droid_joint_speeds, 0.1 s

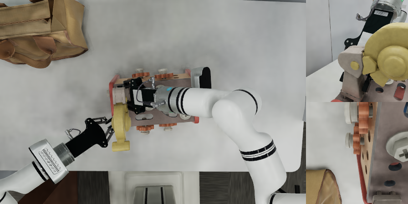R joints 72 107 -100 -31 -93 -71 -84, 422 81 186, -1 70 -71, -99 -11 -10, 36. L joints -22 -66 156 91 155 -23 -208, 346 115 170, 46 -76 -46, -85 -52 0, 9. Camera 489 4 858, -13 0 -99, 0 -100 0

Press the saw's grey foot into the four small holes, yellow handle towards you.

[0.03, 0.04, 0.01, 0.15, 0.02, 0.04, -0.12, 0.71, 0.00, 0.00, 0.00, 0.00, 0.00, 0.00, 0.00, 0.86]
